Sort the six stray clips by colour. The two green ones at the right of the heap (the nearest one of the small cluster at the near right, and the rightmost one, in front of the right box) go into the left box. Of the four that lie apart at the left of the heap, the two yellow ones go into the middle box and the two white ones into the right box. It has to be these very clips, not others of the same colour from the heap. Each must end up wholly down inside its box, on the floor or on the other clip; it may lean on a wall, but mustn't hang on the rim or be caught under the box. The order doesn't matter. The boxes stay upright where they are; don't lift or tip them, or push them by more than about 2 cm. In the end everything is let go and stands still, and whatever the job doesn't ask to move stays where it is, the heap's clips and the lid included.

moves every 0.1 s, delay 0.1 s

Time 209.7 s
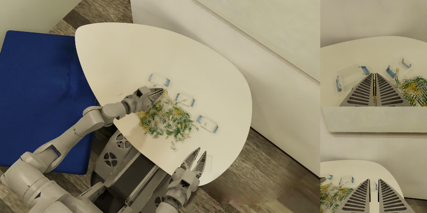C573 R539781288551542575583498445020e525743144 L506827368571556544554499416003e372789298

L526497496500518503500
L524497497500515503500
L523496499500514502500
L522496499500513501500
L519498500500512502500
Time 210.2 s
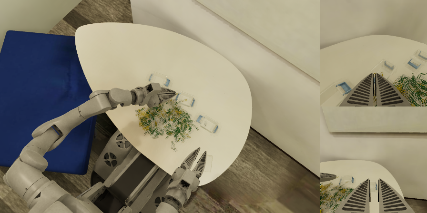C573 R539781288551542575583498445020e525743144 L518825364578559522528499404003e376778316

L518499499500512502500
L517499501501511501500
L514501503502509501500
L513502503501508502500
L510503502501507502500
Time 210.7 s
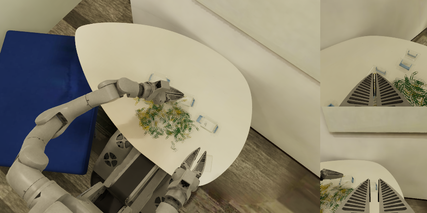C573 R539781288551542575583498445020e525743144 L527826361579561506508499400003e382770326

L508501503501505501500
L504503502500503501500
L501503502
L500503501
L499503500
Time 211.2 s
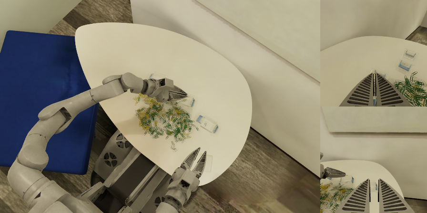C573 R539781288551542575583498445020e525743144 L530826362579561503504499400003e385767329

L499503500
L499503500
L499504499
L499502499
L499502500
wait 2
